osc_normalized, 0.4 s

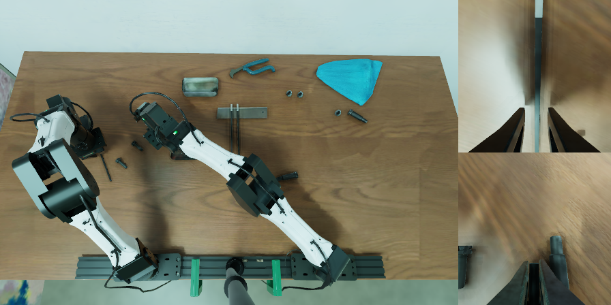R 430 271 26, 43 51 -75, 76 -65 0, 8. L 349 446 25, 1 1 -100, 45 -89 0, 22. Camera 33 34 909, 34 -2 -94, 0 -100 2

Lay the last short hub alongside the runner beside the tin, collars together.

[-0.002, 0.003, -0.038, 0.003, -0.003, 0.000, 1.00, 0.001, 0.000, -0.063, -0.013, 0.022, 0.000, 0.51]
